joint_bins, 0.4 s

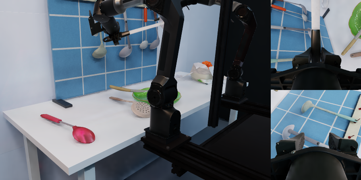R joints 15 82 -92 36 48 39, 372 -98 430, 66 62 -42, 14 44 89, 51. L joints 7 87 -72 -69 63 -20, 380 153 327, 48 -77 -42, -49 16 -86, 23. Camera -402 839 358, 67 -69 -27, -72 -70 1

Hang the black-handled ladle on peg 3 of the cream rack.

122 129 136 172 143 117 142 109 127 126 92 128 134 2
